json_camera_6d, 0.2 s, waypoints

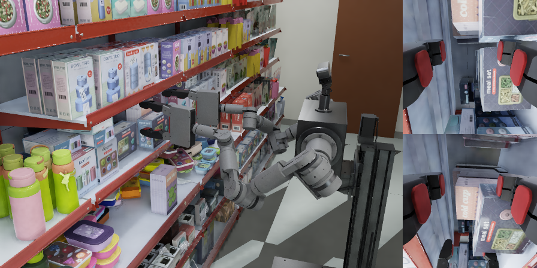R -186 -154 2146, -97 -7 24, 2 93 36, 106. L -272 -82 1954, -82 -20 54, -5 96 28, 106. Base. Camera 774, 0 -94 -34
{"right": {"position": [-0.186, -0.154, 2.146], "rotation": [0.246, -0.351, 0.903, 0.017, 0.933, 0.358], "gripper": 0.106}, "left": {"position": [-0.272, -0.082, 1.954], "rotation": [0.570, -0.205, 0.795, -0.046, 0.959, 0.280], "gripper": 0.106}, "base": [0.000, 0.000, 0.000]}

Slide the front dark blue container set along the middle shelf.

{"right": {"position": [-0.191, -0.150, 2.136], "rotation": [0.246, -0.351, 0.903, 0.019, 0.934, 0.358], "gripper": 0.106}, "left": {"position": [-0.277, -0.078, 1.944], "rotation": [0.565, -0.203, 0.800, -0.043, 0.961, 0.274], "gripper": 0.106}, "base": [0.000, 0.000, 0.000]}
